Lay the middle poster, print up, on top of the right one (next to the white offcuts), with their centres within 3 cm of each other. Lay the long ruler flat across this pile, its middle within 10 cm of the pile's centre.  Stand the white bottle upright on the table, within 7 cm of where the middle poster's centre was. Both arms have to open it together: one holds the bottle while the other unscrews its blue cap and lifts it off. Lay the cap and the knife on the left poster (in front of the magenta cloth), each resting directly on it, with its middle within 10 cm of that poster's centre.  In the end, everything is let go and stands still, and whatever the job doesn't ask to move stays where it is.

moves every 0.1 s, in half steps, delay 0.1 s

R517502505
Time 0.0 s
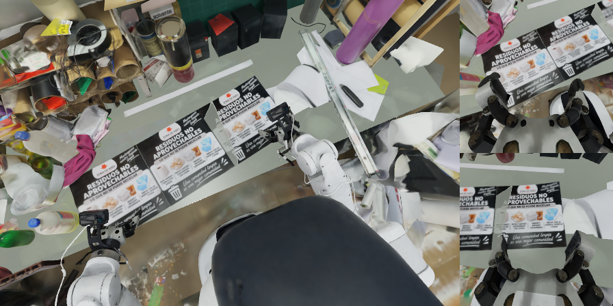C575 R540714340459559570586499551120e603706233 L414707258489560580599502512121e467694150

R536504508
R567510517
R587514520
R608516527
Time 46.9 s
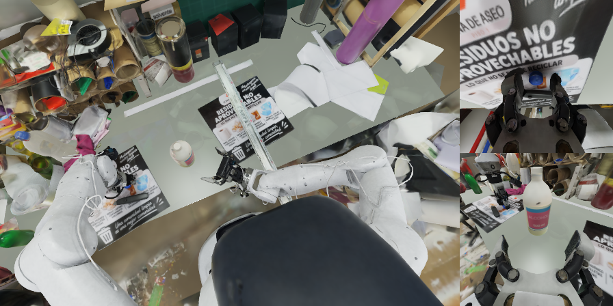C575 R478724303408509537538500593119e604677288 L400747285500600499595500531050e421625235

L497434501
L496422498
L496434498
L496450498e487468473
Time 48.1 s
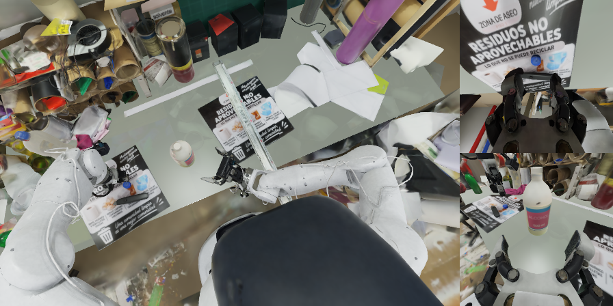C575 R478724303408509537538500593119e604677288 L400731285500600499595500531050e418614230

hold
hold
hold
hold
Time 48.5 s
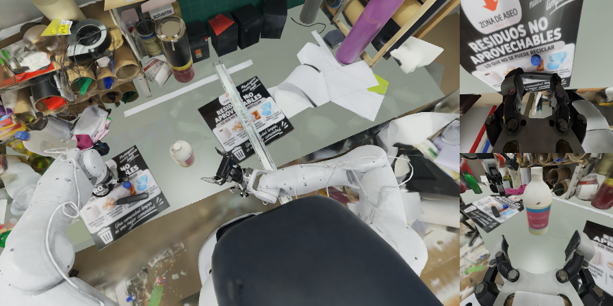C575 R478724303408509537538500593119e604677288 L400731285500600499595500531050e418614230

hold
hold
hold
hold
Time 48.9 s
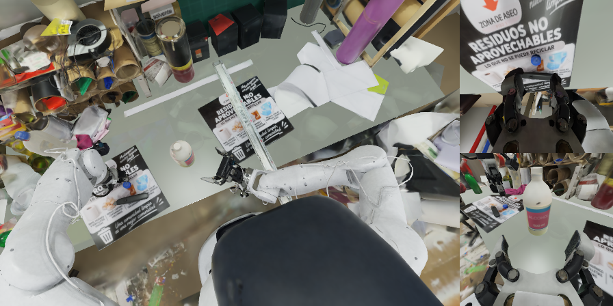C575 R478724303408509537538500593119e604677288 L400731285500600499595500531050e418614230

done
